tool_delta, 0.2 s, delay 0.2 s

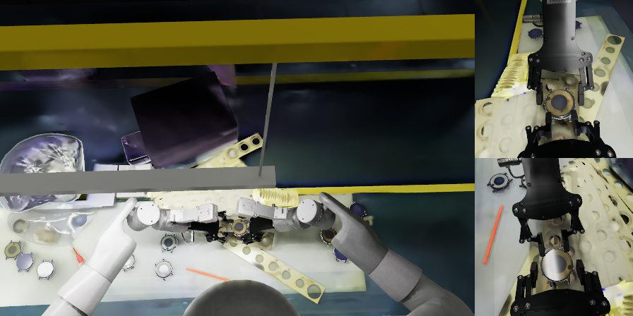R 13 1109 266, -69 72 5, 8 0 100, 57. L -31 1111 266, 84 55 3, 3 1 -100, 29. Camera 1181, 0 92 40, 100 0 0

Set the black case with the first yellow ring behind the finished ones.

R464500469491501509501 L475500464504501497493
